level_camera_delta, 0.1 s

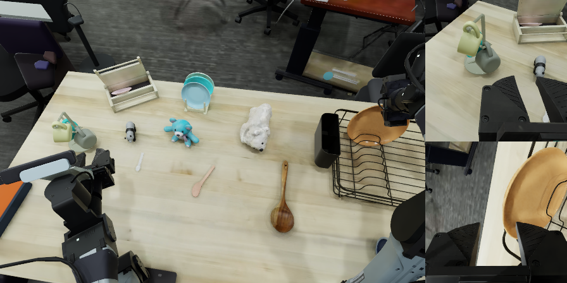R 508 555 469, 34 74 58, 10 59 -80, 50. L -323 571 308, -32 27 91, 94 0 34, 29. Camera 758, 0 86 51, 100 0 0

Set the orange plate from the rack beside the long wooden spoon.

R506534517497499501501 L500500500500500500501
